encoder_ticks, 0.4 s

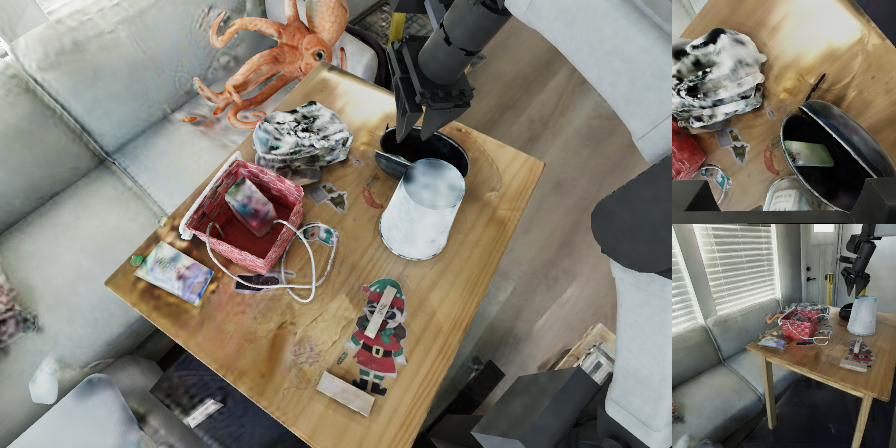R joints -16 132 135 -79 -11 10, 449 -86 136, 29 12 -95, -38 -89 -23, 39. Camera 255 230 545, 34 -30 -89, -65 -76 1
1865,3548,3585,1151,1919,2163,39

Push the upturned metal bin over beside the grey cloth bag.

1960,3631,3629,1107,1985,1998,39
